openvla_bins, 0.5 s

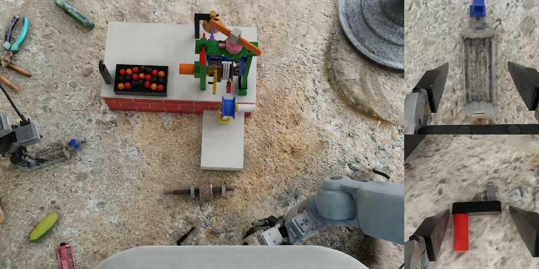R 125 291 1150, -55 52 66, -51 -83 23, 66. L -404 37 1157, 33 13 94, 34 91 -24, 65. Camera 1201, 0 -26 -97

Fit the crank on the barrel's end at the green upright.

128 127 129 128 129 129 42 128 128 128 128 128 128 167
